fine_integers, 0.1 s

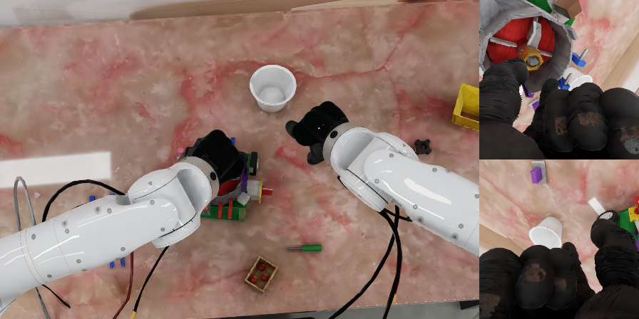R 466 -186 209, -8 20 -98, -98 -20 4, 33, tips 8 -124 200, 6 -170 199, 8 -122 129, 21 -120 123, 32 -118 111. L 439 -11 192, -1 0 -100, 86 -52 -1, 31, tips -10 120 189, -10 167 192, -1 122 126, 9 123 120, 18 125 100. Camera 79 -20 1214, 34 -3 -94, -9 -100 0
46558,-18645,20911,-23404,19160,2836,3323,821,-12356,19963,611,-17013,19897,824,-12168,12941,2121,-12034,12317,3155,-11788,11124,43947,-1138,19182,-27333,-15406,81,3149,-965,12050,18936,-985,16736,19189,-77,12178,12559,883,12284,11977,1785,12463,10038

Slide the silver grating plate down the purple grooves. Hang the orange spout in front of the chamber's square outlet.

49022,-20237,17221,-21495,22248,2152,3533,884,-12348,19959,635,-16969,19879,824,-12169,12940,2121,-12034,12316,3154,-11789,11122,42611,-3,21807,-27387,-15406,15,3450,-950,12062,18931,-976,16720,19182,-85,12179,12548,879,12285,11972,1783,12464,10037
